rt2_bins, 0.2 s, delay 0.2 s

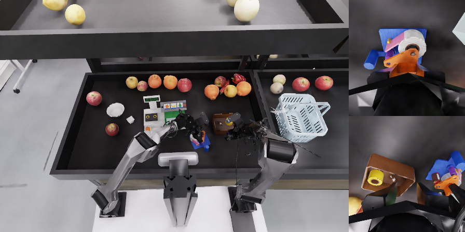R 334 -304 132, 42 24 -88, -48 88 1, 34. L 365 -143 73, 12 -41 -90, 96 29 -1, 33. Camera -160 -4 1084, 54 0 -84, -3 -100 -2

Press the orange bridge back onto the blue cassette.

0 128 128 128 128 128 128 149 128 128 127 128 128 128 255
